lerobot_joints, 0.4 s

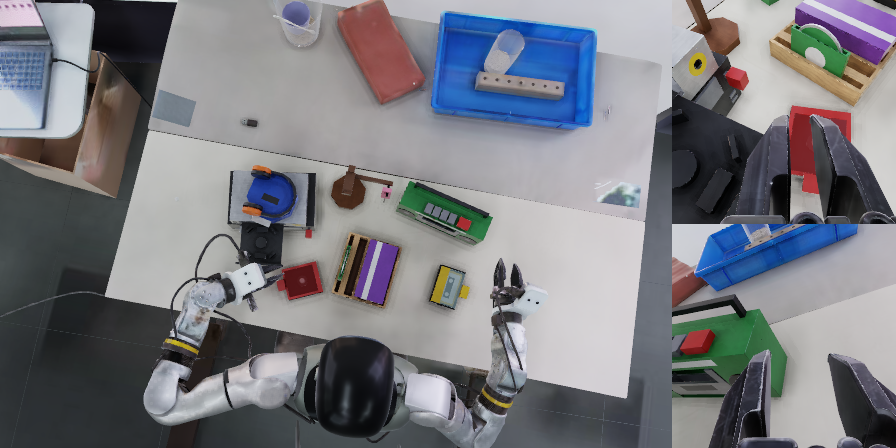R joints 18 -35 -40 -30 67 43 -1, 267 -296 118, 94 1 -35, -12 -93 -34, 30. L joints 49 75 36 -32 -54 5 -47, 187 171 129, 45 -73 -51, -86 -52 -1, 10. Camera 106 41 1333, 16 2 -99, 14 -99 0
{"right_j1.pos": 18.3, "right_j2.pos": -34.6, "right_j3.pos": -40.0, "right_j4.pos": -30.3, "right_j5.pos": 67.0, "right_j6.pos": 42.8, "right_j7.pos": -0.7, "right_grip.pos": 37, "left_j1.pos": 49.2, "left_j2.pos": 74.8, "left_j3.pos": 36.0, "left_j4.pos": -31.6, "left_j5.pos": -53.7, "left_j6.pos": 5.3, "left_j7.pos": -47.2, "left_grip.pos": 12}

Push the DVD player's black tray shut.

{"right_j1.pos": 18.3, "right_j2.pos": -34.6, "right_j3.pos": -40.0, "right_j4.pos": -30.3, "right_j5.pos": 67.0, "right_j6.pos": 42.8, "right_j7.pos": -0.7, "right_grip.pos": 38, "left_j1.pos": 56.4, "left_j2.pos": 61.6, "left_j3.pos": 40.0, "left_j4.pos": -32.6, "left_j5.pos": -50.3, "left_j6.pos": 6.6, "left_j7.pos": -44.8, "left_grip.pos": 0}
